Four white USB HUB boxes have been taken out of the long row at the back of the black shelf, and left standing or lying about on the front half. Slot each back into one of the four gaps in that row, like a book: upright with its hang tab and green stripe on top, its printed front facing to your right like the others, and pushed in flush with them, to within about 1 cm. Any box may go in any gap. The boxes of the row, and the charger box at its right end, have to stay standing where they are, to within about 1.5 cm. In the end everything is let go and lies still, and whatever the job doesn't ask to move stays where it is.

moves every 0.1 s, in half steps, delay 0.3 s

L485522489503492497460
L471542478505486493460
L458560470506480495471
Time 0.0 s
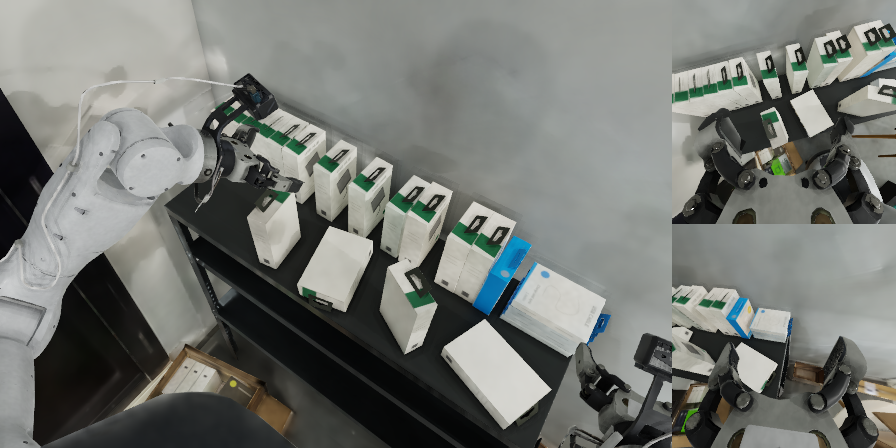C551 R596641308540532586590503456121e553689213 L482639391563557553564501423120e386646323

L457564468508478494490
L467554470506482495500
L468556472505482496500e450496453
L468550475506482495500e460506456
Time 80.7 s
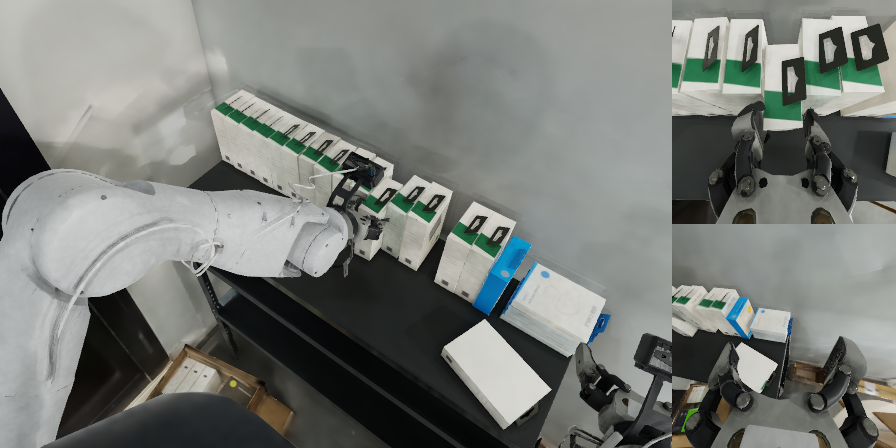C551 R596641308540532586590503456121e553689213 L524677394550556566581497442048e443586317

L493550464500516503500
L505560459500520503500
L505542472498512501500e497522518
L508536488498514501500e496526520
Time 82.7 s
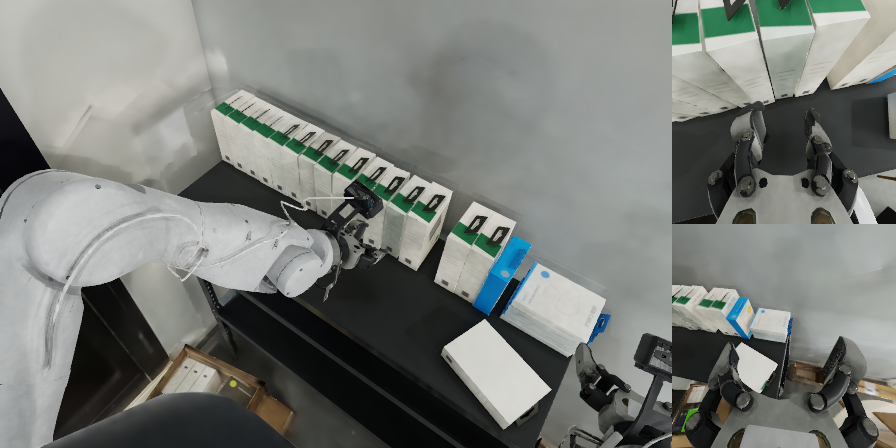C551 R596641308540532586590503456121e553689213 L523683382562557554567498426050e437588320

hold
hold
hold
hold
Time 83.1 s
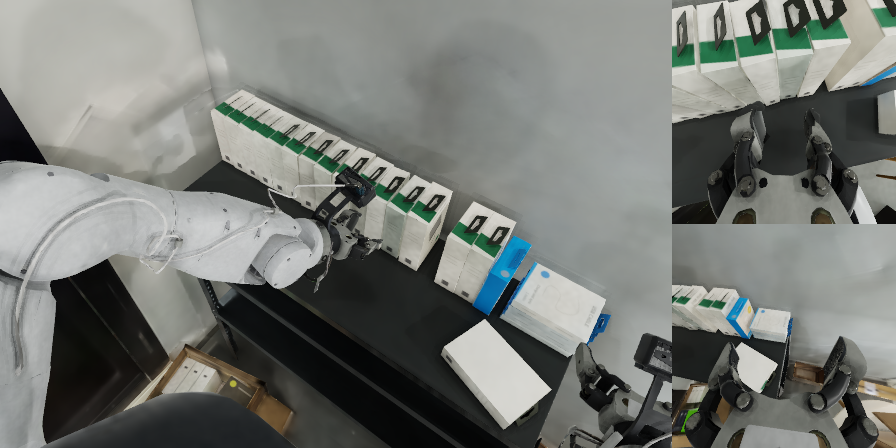C551 R596641308540532586590503456121e553689213 L521677382562556555567498426050e432583318

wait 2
R490526501492486499500 L475488495500498500530
R482552500486472499500 L448478489500496500530
R488560495484470500500 L433468489501494502520
R490552495484474500500e532492454 L431466487501494502505
R495540497487480500500e538486455 L441468487e438476482
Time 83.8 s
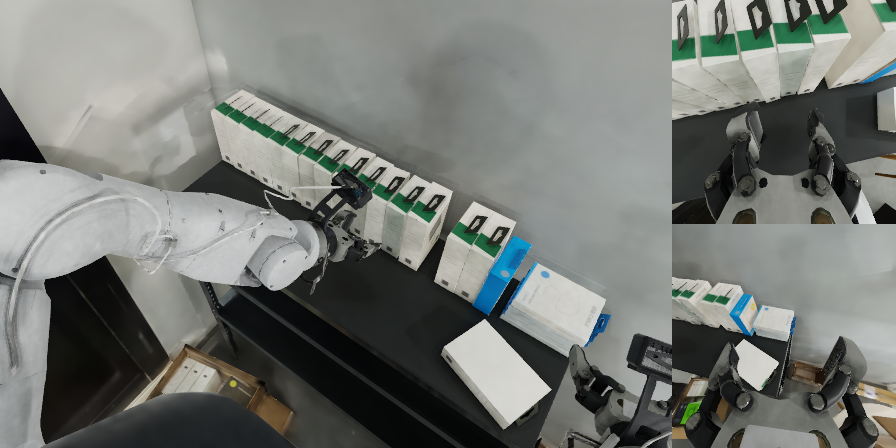C551 R595642308537533587592502461121e553689212 L519678381562556555567497426060e431582318

R495538497487480498500 L440470488502496499500e433480480
R490540498486476499500 L436470486499494498500
R490536498487478500500e534478469 L439470487500494500500
R495532497487478500500e541472465 L439468487500494500500
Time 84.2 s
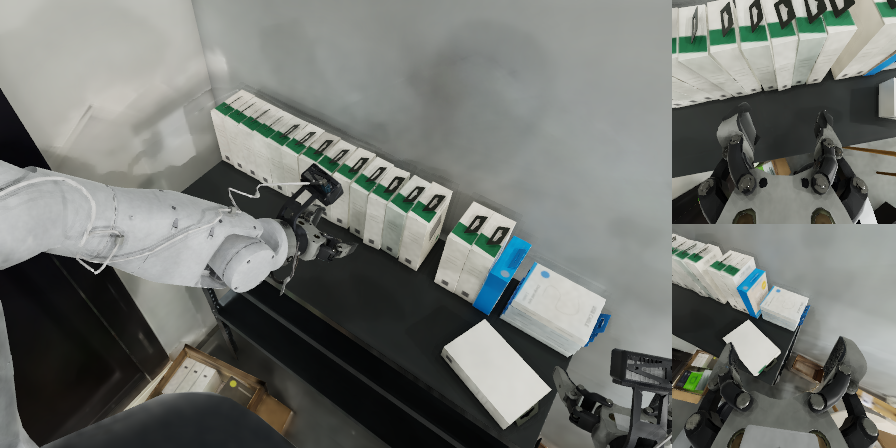C551 R592652308518543589598498481121e559688203 L505671378560556557570499429080e418576314

R493536498487476498500 L433468486500494500500
R494534500487478498500 L437470488500494500500
R492534499487478500500e533470480 L439470487500494500500e436490462
R490532498487476500500e540462476 L437468485502494499500e434492456
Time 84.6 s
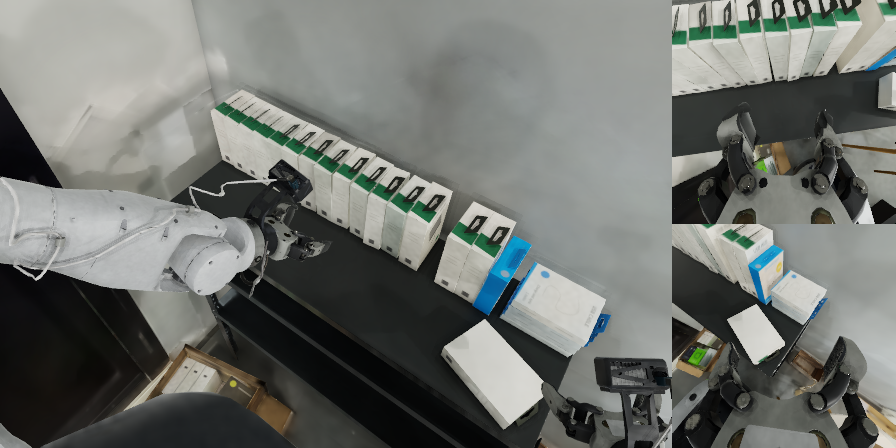C551 R589659307503550586600497499121e565684198 L493666376557556559573498431080e407572308

R496532495487478498500 L440470488500492497500
R493532498487478498500 L439470487500494500500
R492536499486476499500 L435468485500494500500
R492534499487478500500e532460494 L437468488502494499500
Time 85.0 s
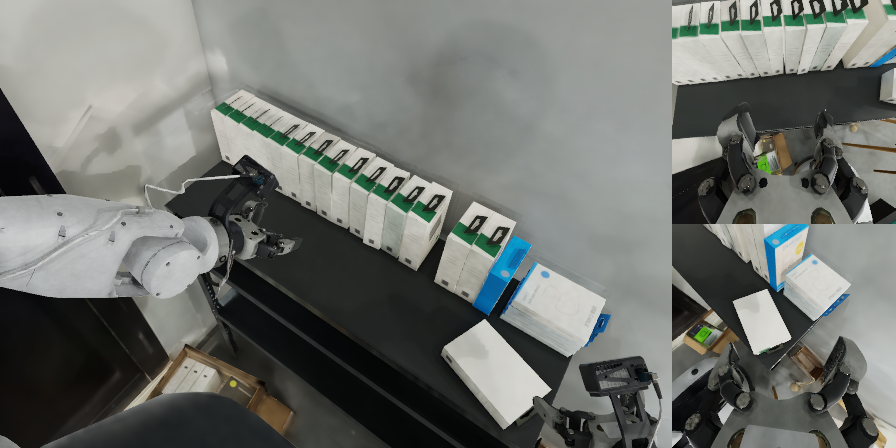C551 R587666307488558581599497516121e571679195 L480660373555556562576498435080e395569300

R492534499489478499500e533456490 L437468488502494499500
R495536497487478498500 L439470487500494500500
R493532498489480499500 L446472489
R496520501492488499500e518470500 L462480493
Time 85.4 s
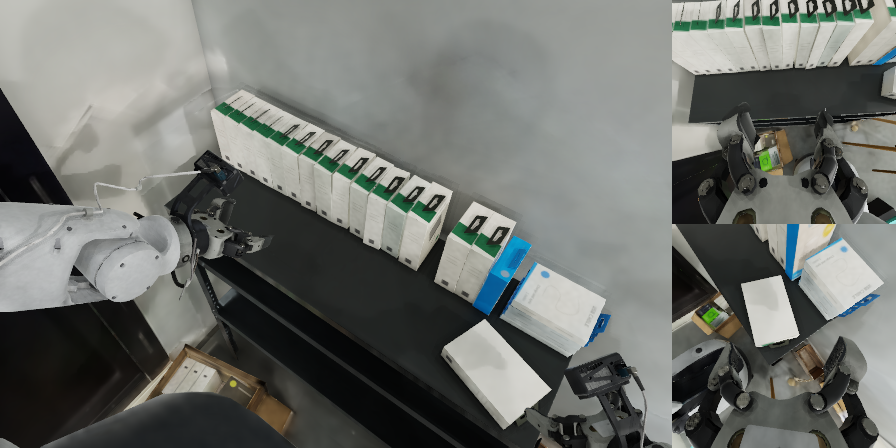C551 R584673307476564573594499533121e575674195 L468655370553556564578498438080e387567289

R493518501494490500500e520468496 L468486496500496500500
R497522497493488498500 L472488495
R496522498494488500500 L475488495
R496516501496492501500 L478488495
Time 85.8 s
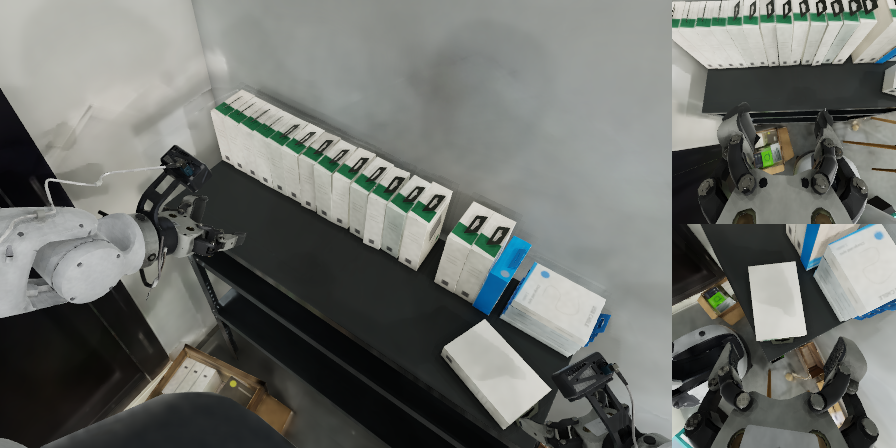C551 R582678306468569565590500544121e578669196 L459650368551556565580498439080e383565279

R494512500496494501500e514476498 L480492496500498500500
R494510500497494500500e516470494 L483492496
R500512497496494498500 L486494496
R499512498496494498500 L485492497
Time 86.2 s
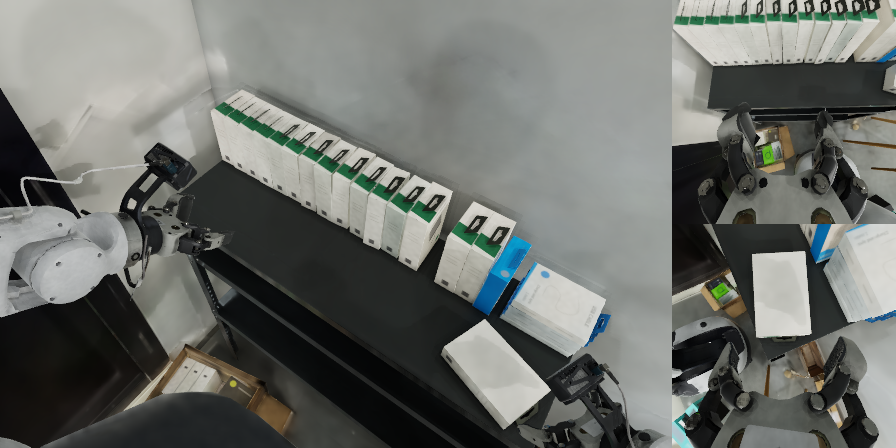C551 R581682306463571560586502551121e580666197 L454648367550556566580498440080e382565274

R497510500497494500500 L485494497
R497506503e507486502 L490496498
Re507486499 L496498498
hold
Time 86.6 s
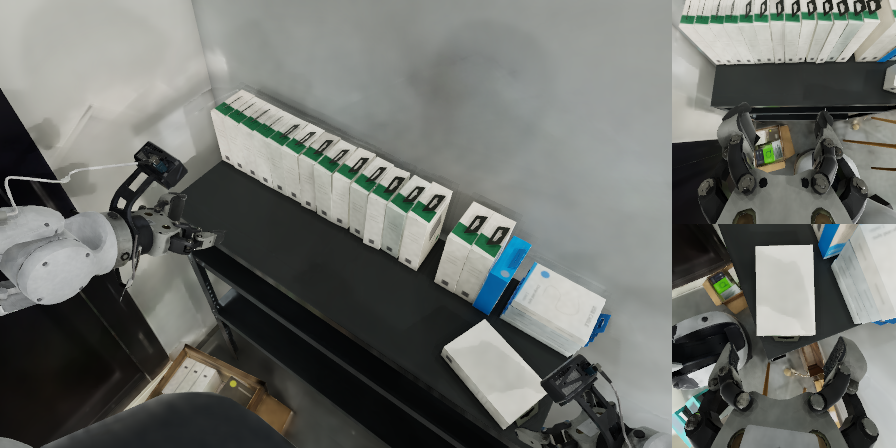C551 R581684306461573557584502554121e582663197 L452647367550556566581498441080e381565271

hold
hold
hold
R491520518
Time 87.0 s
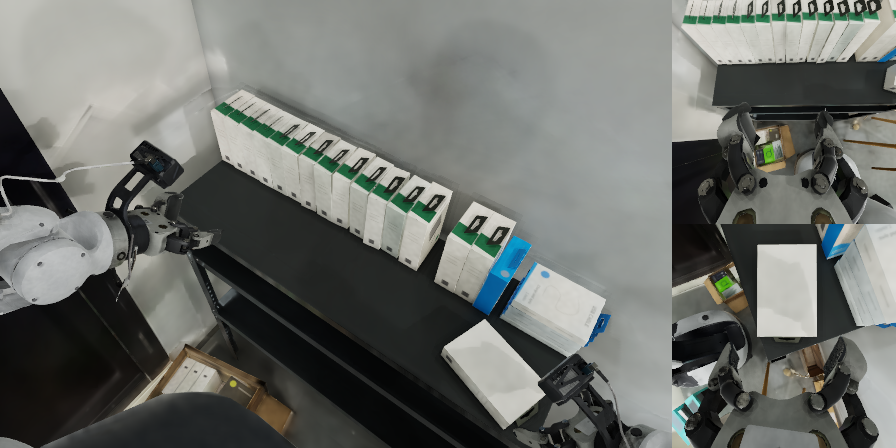C551 R581685306460573556583503555121e582662197 L451647367550556566581498441080e381565270

R483536536500502500500
R480536532
R481532524
R487528522
R484528521
R486524517e499498511
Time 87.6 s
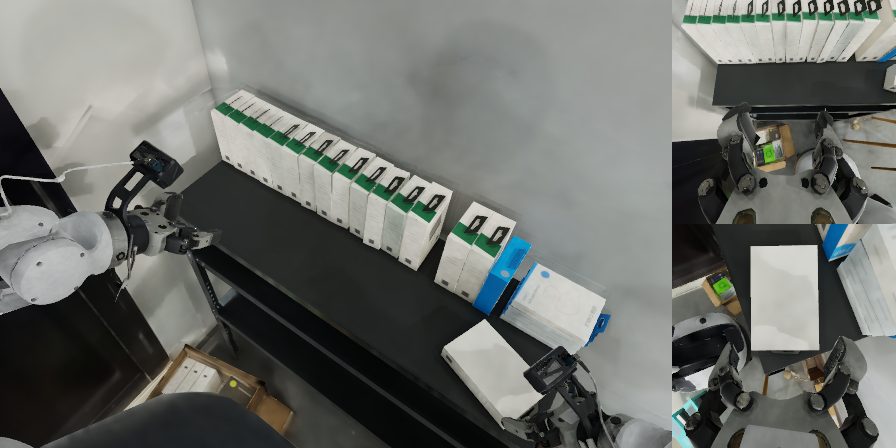C551 R578690311461573557584503554121e580664201 L451646366550556566581498441080e381565270

R491514511e504492505
R497512505
R498510507
R495512510
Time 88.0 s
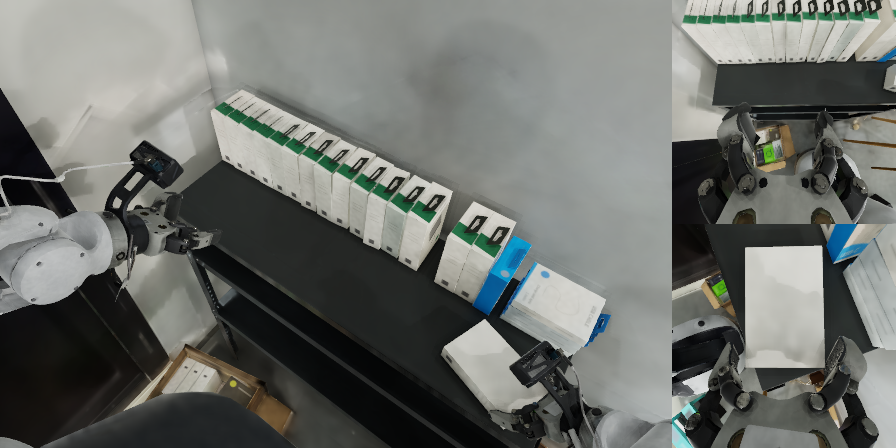C551 R576695315460572556584503555121e579665204 L451646366550556566581498441080e381565270

R492514509
R492514509
R491514508
R493510504
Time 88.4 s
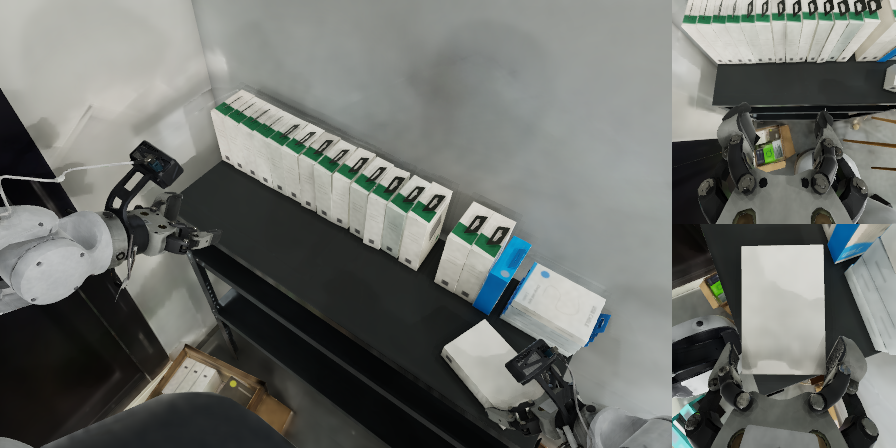C551 R575696317461573557584503554121e579665205 L451646366550556566581498441080e381565270

R496508501e503494500
R497506500e504492499
R499504498
hold
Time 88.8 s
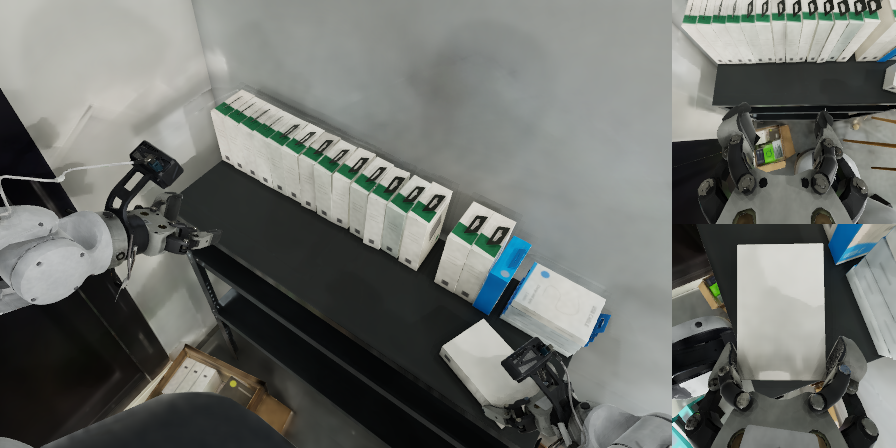C551 R574697318461573557584503554121e579665206 L451646366550556566581498441080e381565270

hold
hold
R500500500500500500463
R500500500498500501463
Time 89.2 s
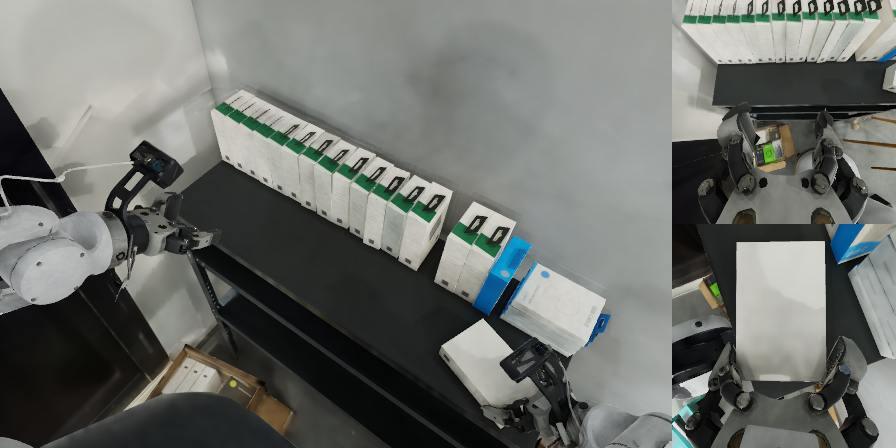C551 R574698318461573556584503554121e579665206 L451646366550556566581498441080e381565270

R500500500498500501471
R500502500499500498471
R500502500499500498471
R498480501498496491490
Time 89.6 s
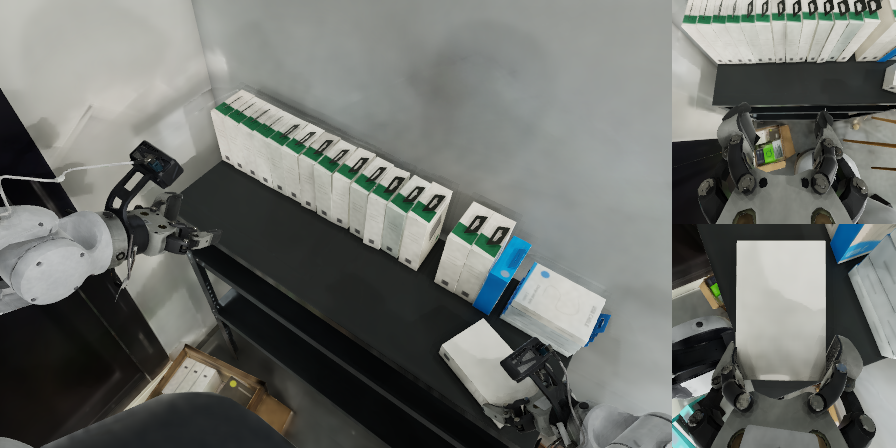C551 R574698318461573556584503554114e579664206 L451646366550556566581498441080e381565270

R498460501495492485490
R497450503495484478490
R498450507494480474490
R496456508491480471490
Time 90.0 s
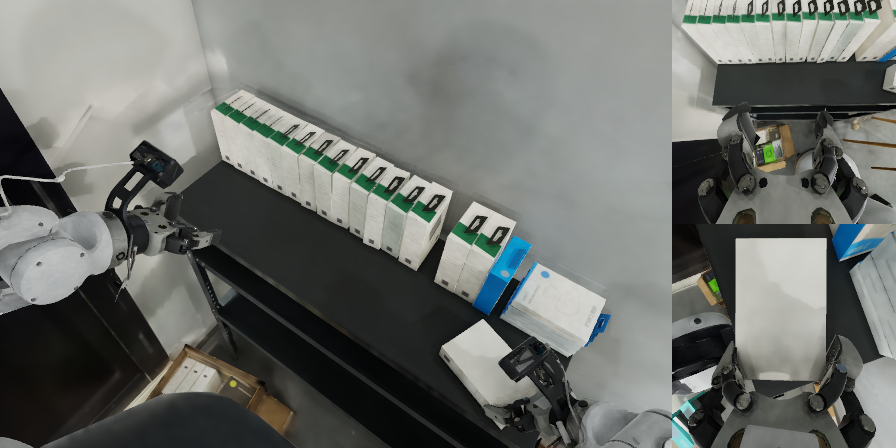C551 R574698318462575555584502555114e579664206 L451646366550556566581498441080e381565270

R496456508493480470490
R497460505493480470490e514440525
R497462505491480471490e514434522
R503462503491480471490
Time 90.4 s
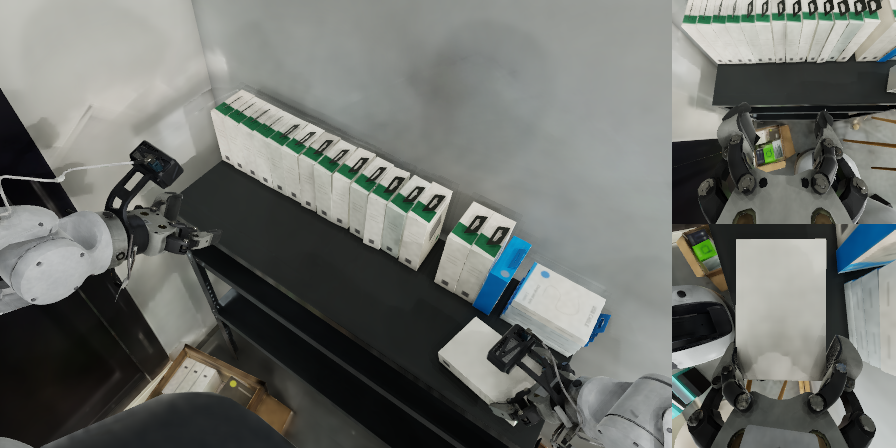C551 R574690317472586544574491566113e581656212 L451646366550556566581498441080e381565270

R503462503493480470490
R498466504491480471490
R497466505491478471490e501438526
R495466507491478471490e499430524
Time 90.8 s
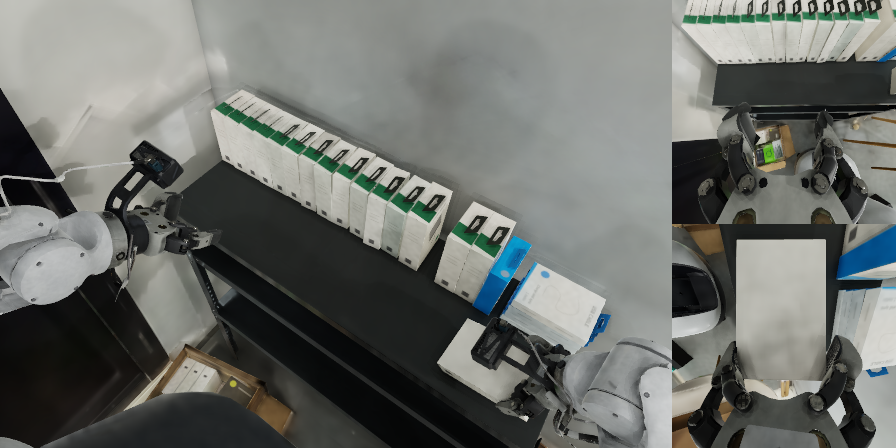C551 R573685317486593534561481577113e582646218 L451646366550556566581498441080e381565270

R505464503491480468490
R501466504491480468490
R498468504490480469490
R495466504490480469490
